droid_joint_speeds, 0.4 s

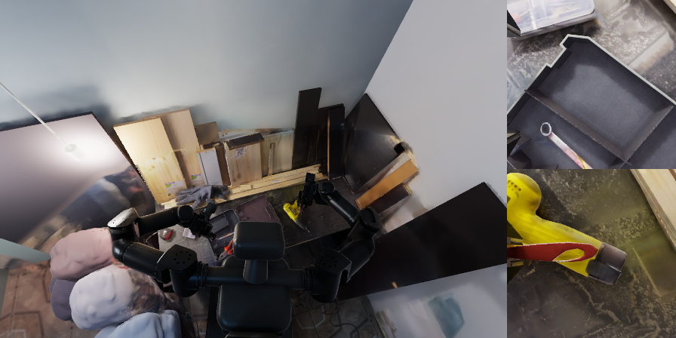R joints -53 -49 71 -79 -143 45 -69, 434 -262 78, 0 0 -100, -24 -97 0, 14. L joints -58 70 -92 -119 123 51 54, 247 261 69, -1 1 -100, -38 -93 0, 85. Camera -95 18 1393, 50 0 -87, 3 -100 2

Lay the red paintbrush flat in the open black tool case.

[-0.12, 0.29, 0.12, 0.02, 0.18, 0.36, 0.05, 1.00, 0.00, 0.11, 0.02, 0.09, -0.06, 0.01, -0.16, 0.19]
